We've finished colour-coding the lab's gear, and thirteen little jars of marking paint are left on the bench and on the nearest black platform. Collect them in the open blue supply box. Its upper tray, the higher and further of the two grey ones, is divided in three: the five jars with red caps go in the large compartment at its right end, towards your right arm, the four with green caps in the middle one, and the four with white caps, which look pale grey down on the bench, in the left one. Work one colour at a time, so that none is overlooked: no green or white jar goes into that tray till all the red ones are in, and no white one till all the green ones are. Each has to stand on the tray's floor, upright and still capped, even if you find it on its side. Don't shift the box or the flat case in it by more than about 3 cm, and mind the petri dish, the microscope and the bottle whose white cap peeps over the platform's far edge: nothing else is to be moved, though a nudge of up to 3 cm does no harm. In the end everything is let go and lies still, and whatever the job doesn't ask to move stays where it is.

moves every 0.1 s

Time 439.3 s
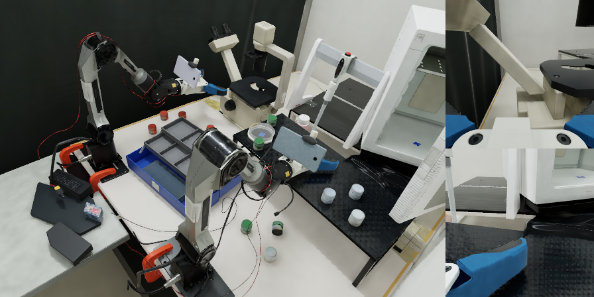C542 R591667438571511570571497429143 L509671544581505559559503419143

R496494504499499500500 L499492500501500499500
R493489508499497500500 L498484500502500497500
R486481517497494500500 L490477497501499498500
R481471524497492500500 L482471495500498499500
R476468530496490500500 L472483489495497503500
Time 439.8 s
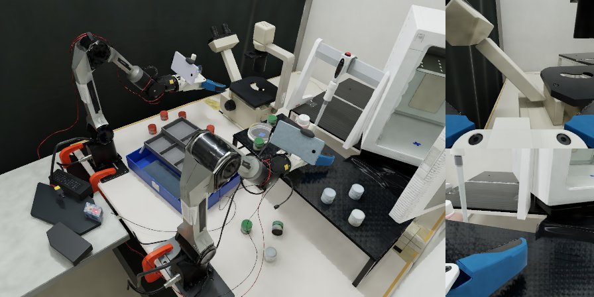C542 R587665441567516572574497432143 L507666543581504559559503419143

R473471532495490500500 L466499485491497507500
R471476532494489501500 L463512484488497509500
R470478531493489501500 L462518484487496510500
R471480530493490502500 L463519483487496509500
R470482531493489502500 L464520482487496510500
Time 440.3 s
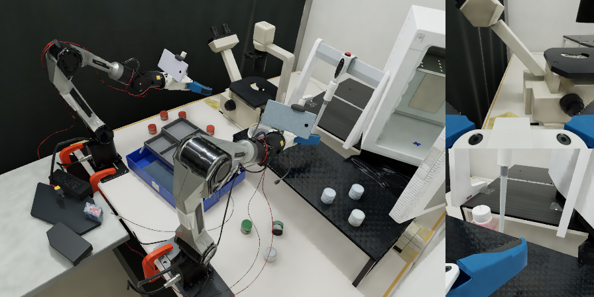C542 R574659455553528580584493446143 L491669536576523561562500422143

R469484531492489501500 L463520482487496509484
R469485530492489501500 L463521482487495509484
R469488531492489501500 L463521482487495509480
R470492531491489501500 L464521481488496510486
R470497531490490501493 L464521480488496510480
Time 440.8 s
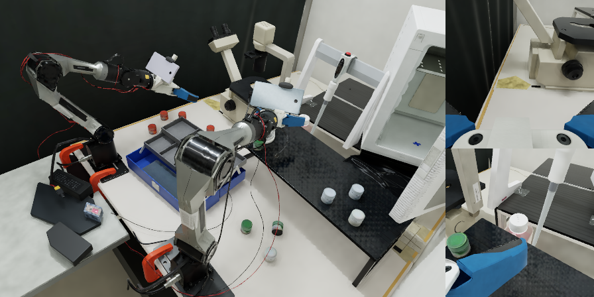C542 R561656468539539583592490462142 L477677528568543559567496426111

R470499531490490501493 L463522480489496510485
R469500530490490501487 L463522479489495509480
R469500530490490501490 L464522479488495509486
R469502528490490501487 L464522479488495510480
R468503528490491501490 L464522479489495510485
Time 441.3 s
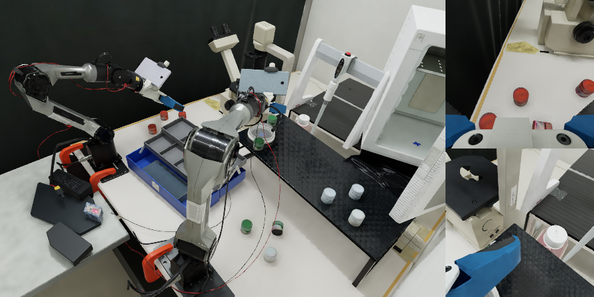C542 R548658481526553581597487478121 L462686520558561554571495430077

R467506526490492502487 L465520479489495509481
R467508525490492503491 L465519480490495509487
R469512523489493502487 L469519481491496509494
R470515521489493502490 L474517482492496507500
R469518519489493502486 L479515486493497506500
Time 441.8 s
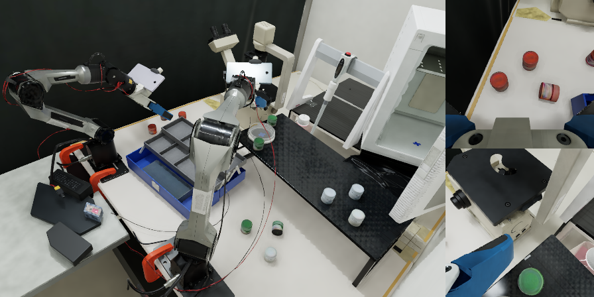C542 R535664491515566574599488491098 L451693513547574549576495435061

R470519518490494502490 L482514488495497505500
R470519518490494503487 L486512490496498504500
R470519518490494503491 L489510491497498503500
R470520516490494502487 L492509494497499502500
R469521515490494502490 L495509495497499502500
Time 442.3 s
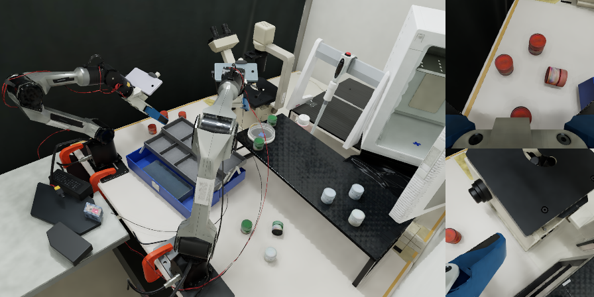C542 R523675498506577564600491501076 L446697510542578547578496437061

R468521515491494503487 L497508495497500502500
R469522514491494503491 L498508495496500502500
R469522513492495503492 L497508495496500503500
R469523512492495503500 L498508495496500503500
R471521511493495502500 L498506496497500502500
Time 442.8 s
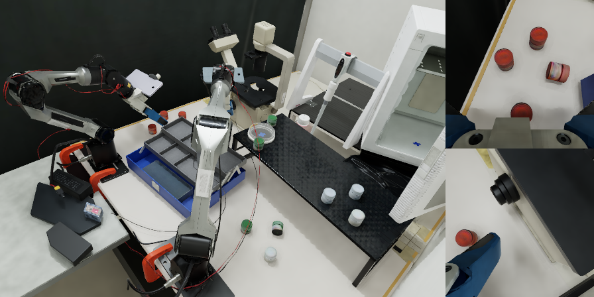C542 R510686504499584553599495509062 L445699509541580545578496437061

R473518509494495502500 L498504497
R482509505496497502500 L499502498
R488508503497498501500 L499502498
R493508501498499501500 L499502498
R495505501 L499502498
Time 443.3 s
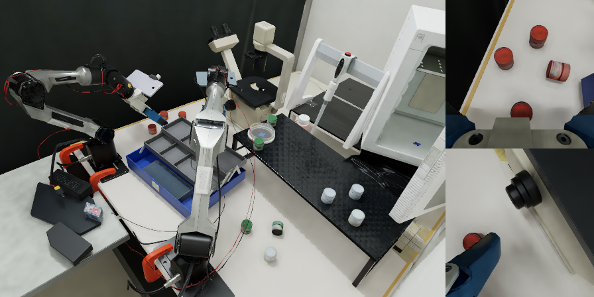C542 R505693506496588548599498513062 L445700509540580544578496437061

R496506500498499500500 L499501498
R496506500
R497503499
R498502499499500501500
R498504499
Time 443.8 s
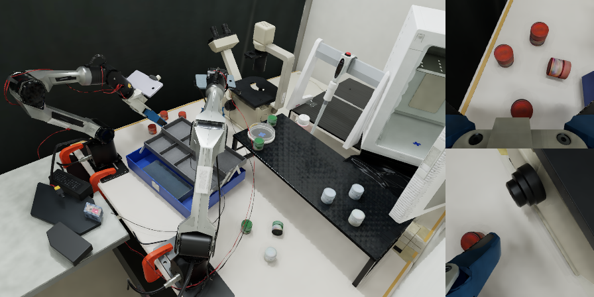C542 R504696506496589546599498513062 L445700509540581544578496437061

R498504499499500500500
R499504499
R499505500499500500500
R498506500
R498503500
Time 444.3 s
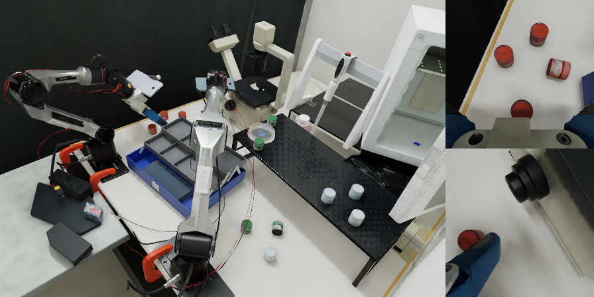C542 R504700505495590544599499513062 L445700509540581544578496437061

hold
R499497501
R499497501
R499497501
R499497501
R499497501
R499497501
R500497501
R500498501
R500498501
R500498501
R500498501
R500498500
hold
R499508499498500501500
R499517497496500501500
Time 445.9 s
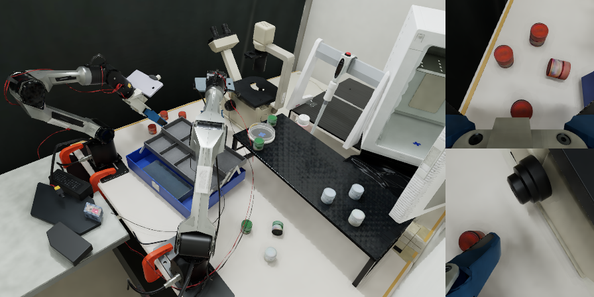C542 R503700506495589545599499514062 L445700509540581544578496437061

R499520496495499501500
R499524493494499501500
R499518493495499501460
R500511495497500500460
R501507496498500500460
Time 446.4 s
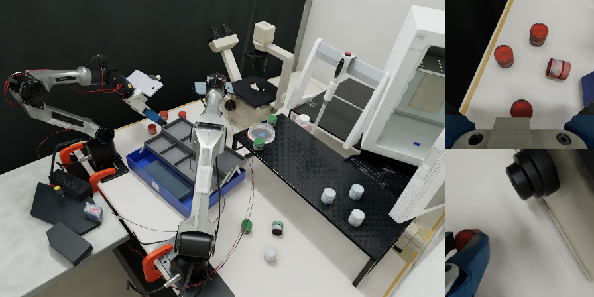C542 R503705505494591541599500514030 L445700509540581544578496437061

R501506496498500500471
R501506496498500500471
R501506496498500500471
R501498498500500500490
R502489499501500500490
R503478494502500500490
R504466489502501500490
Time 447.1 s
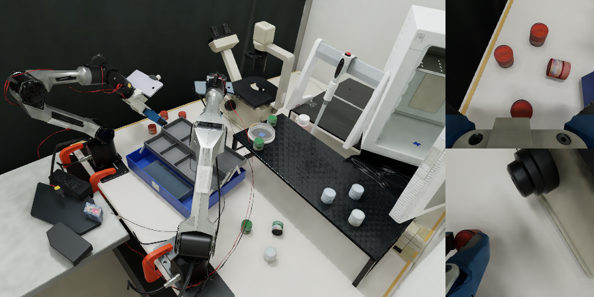C542 R503703504494591541599500514030 L445700509540581544578496437061

R505459482502502500490
R505458478502503500490
R506463472501503500490
R507467470501504500490
R508470468501504500490
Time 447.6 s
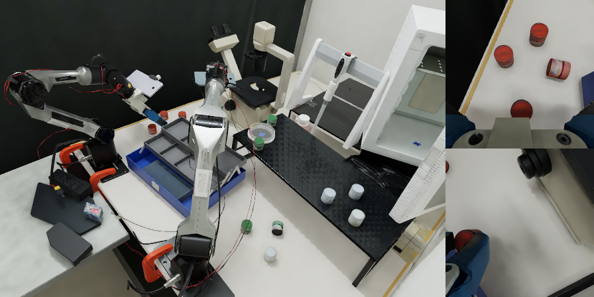C542 R503687493495591542599500512030 L445700509540581544578496437061

R510470469502504500490
R510470469503505500490
R511471469503505499490
R510473468503505499490
R510475467503505499490
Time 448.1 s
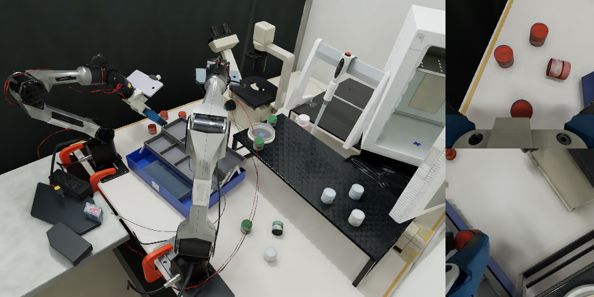C542 R505677478497590543600500507030 L445700509540581544578496437061

R510479465503505500490
R511481464503505500490
R512484464503505499490
R513486463503505499490
R516489464503505499490
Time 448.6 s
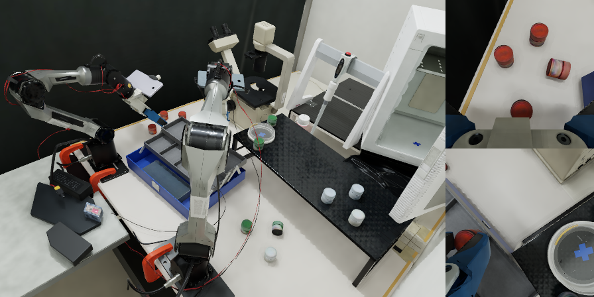C542 R508670462499590544600500502030 L445700509540581544578496437061

R519492464504505498490
R523496465504505498490
R525498466504505497490
R529500469503506496490
R531502472503506496490
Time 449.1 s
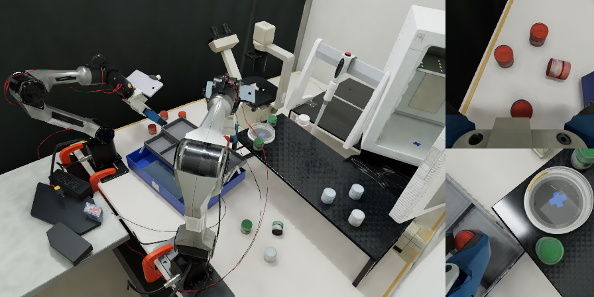C542 R516670446505588547600498494030 L445700509540581544578496437061

R531508479503505496490
R530512484502504496490
R520508493502502497490
R510510499500501499490
R504512502498500500490
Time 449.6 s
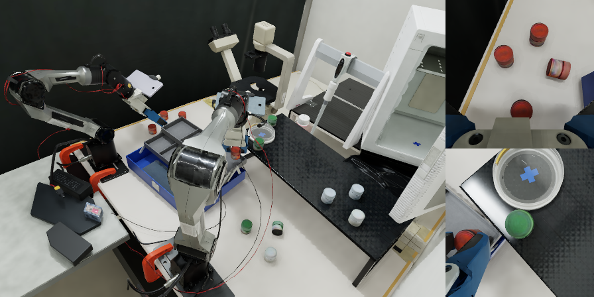C542 R524674440510588546599495489030 L445700509540581544578496437061

R503510503
R502513502497500501490
R502514502497500501490
R502512502
R502511502498500500490
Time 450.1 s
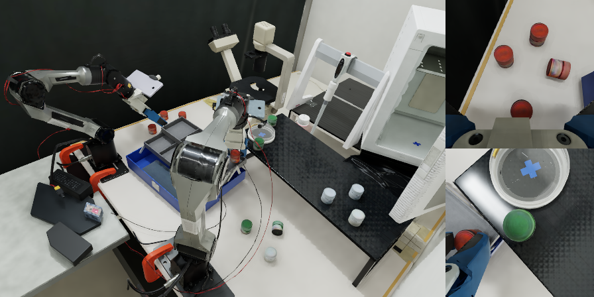C542 R524678440509590543599495490030 L445700509540581544578496437061

R503511502498500500490
R502508502
R502508502498500500490
R502509501
R502510501498500501490
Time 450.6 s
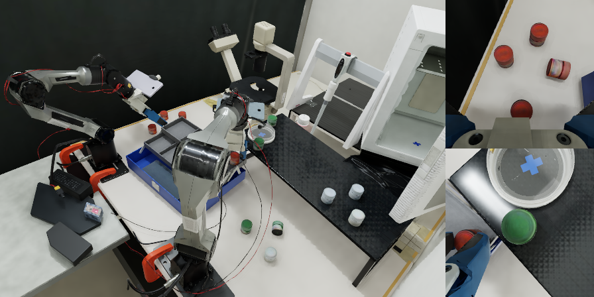C542 R524681440508591541599496490030 L445700509540581544578496437061

R502510501497500501490
R502508501
R502505502
R502501502
R502501502
R502501502
R502501502
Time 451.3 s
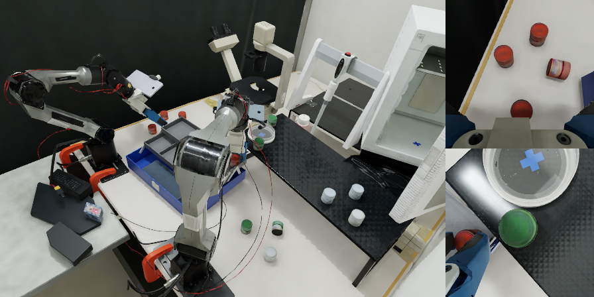C542 R524683440507592539599496490030 L445700509540581544578496437061

R502501501
hold
hold
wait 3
R500500500500500500514 L498514495495501504500
R500500500500500500511 L496527490491501508500
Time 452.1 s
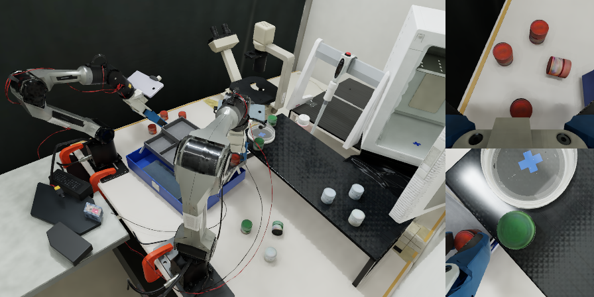C542 R525683440507592539599496490035 L445702508538583541578496437061

R500501500500500500508 L495529489490502509500
L494525490491501508500
R499491501503500499500 L496515494495501505460
R500483501505500498500 L498507497498500502460
R501475494507500498500 L499503499500500501460
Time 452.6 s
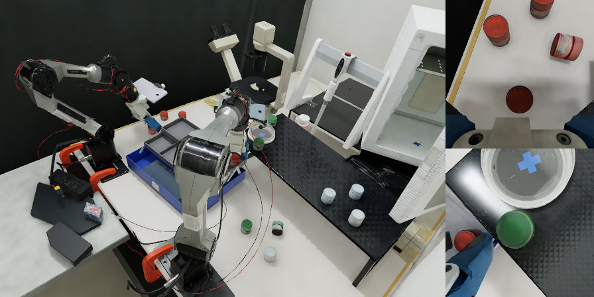C542 R525681440508591540599496490040 L443709505532589533577496437031

R503469487508500497500 L499502499500500500470
R506480473505501498500 L502492502502501498470
R508494461 L505482504505501496470
R508504456498502500500 L507475506506501495490
R509509457497502500500 L512466502505503495490
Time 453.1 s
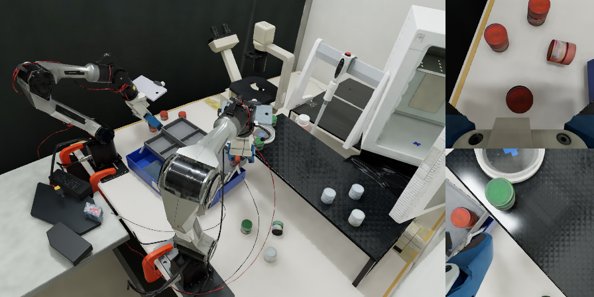C542 R530676429512589545599493487040 L445705506534587535576496435030

R511511459496503499500 L516460497503505497490
R513512461496502499500 L517459493502507498490
R515513461495502500507 L518460489501508498490
R516514462494503500507 L517461486501508499490
R516515463493503500500 L518462484500509499490
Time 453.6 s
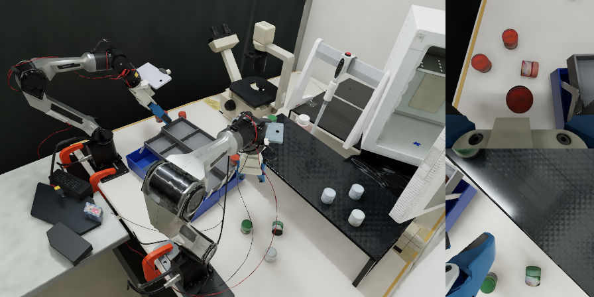C542 R536680415514591539598492484046 L452691502540586532569494428030

R518516464492503501507 L519465481500509499490
R519516465492502501507 L520468479500509499490
R519516466492502502500 L521472477499509500490
R520519467491502504506 L523477476498509500490
R521521468490502505506 L525481474498509500490
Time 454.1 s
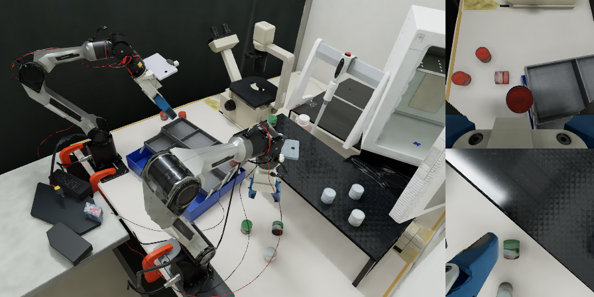C542 R547687400515595527597491479057 L463676492546585524556492418030

R522520470490502505500 L527484473499509500490
R522516476492501504500 L528488472499509500490
R522514481494500503500 L529490472499509500490
R521514483495500503500 L529492472499508500490
R515514490496500502500 L529493471500508500490
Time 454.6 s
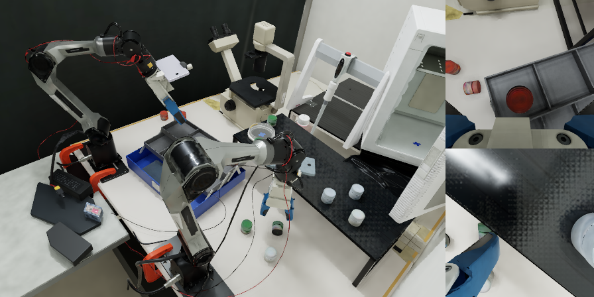C542 R556694390509598517597495478058 L475672480549586514544490411030

R510513497 L529493470500508500490
R508512502 L528494470500508500490
R506510502 L529494470500507500490
R504510501 L529494470500507499490
R501510500 L529495470501507499490
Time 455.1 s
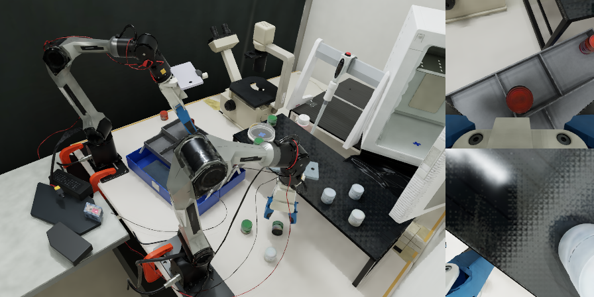C542 R559698391509598517597495478058 L487671466548587508533490406030

R499511500 L529495469501507499490
R499511500 L531494469501507498490
R498510500 L531494469501507498490
R498508500 L531494468501506497490
R497505499 L531495467501506497490
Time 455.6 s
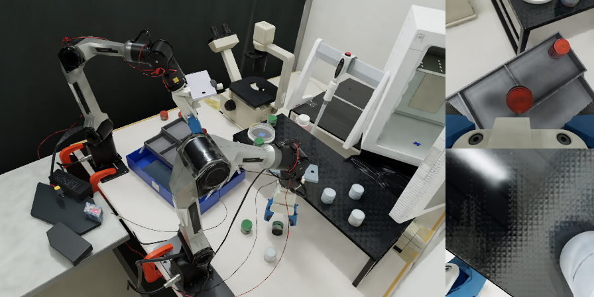C542 R560701391509598516597495477058 L498671453548588503522491403030

R497504499 L531495468501506497490
R497503499 L532495468501507496490
R497503499 L532496467501507496490
R497503499 L531496467501507496490
R498503500 L531500467502506497490
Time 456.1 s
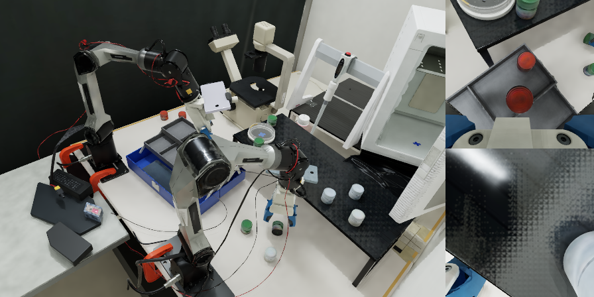C542 R559701391509598516597495477058 L510672439549587500513492401030

R499501500 L529503470502505497490
L524504475502504498490
L516509485501503500490
L510511493501501501490
L506512497502501501490
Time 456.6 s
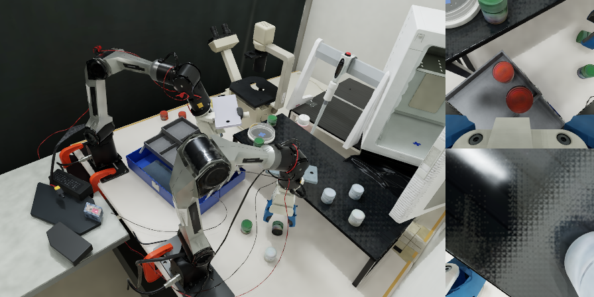C542 R559701391509598516597495477058 L516678432547588500508495400030

L505507498
L504505498501501500490
L504504498
L503505499501501500490
L503505499501500500490
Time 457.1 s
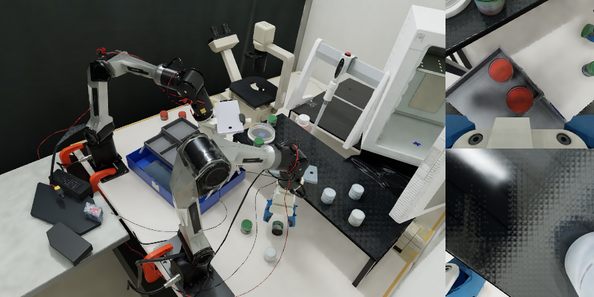C542 R559701391509598516597495477058 L517681431545589500508496400030

L503506499501500500490
L503504499
L503502499501501499490
L503501499
L502501499
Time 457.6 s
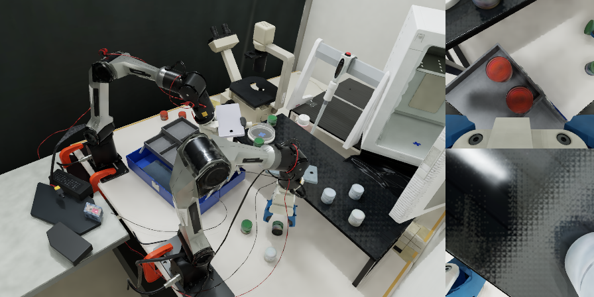C542 R559701391509598516597495477058 L517684431543590501508497400030

L502500499
hold
hold
hold
hold
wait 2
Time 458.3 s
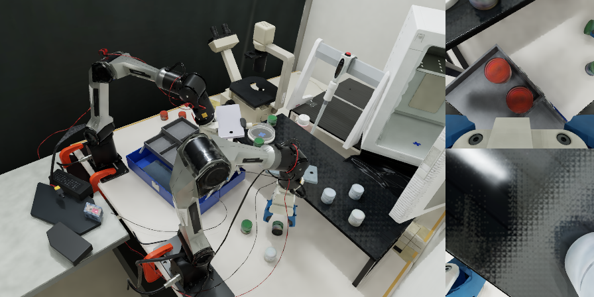C542 R559701391509598516597495477058 L518684431544590501507498400030

hold
hold
L500498500500499500514
L500498500500499500511
L500498500500500500508
hold
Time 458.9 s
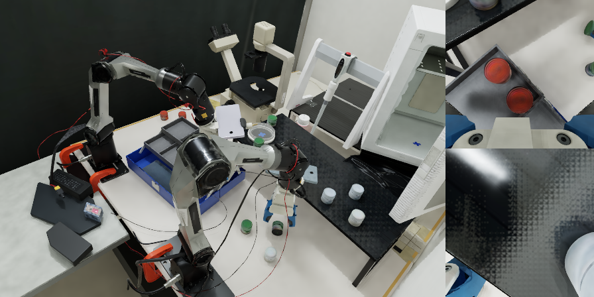C542 R559701391509598516597495477058 L518684431544590502508498400040

hold
hold
L499491501499500499500
L499484501498500497500
L496476509498499496500
L494470515498497495500
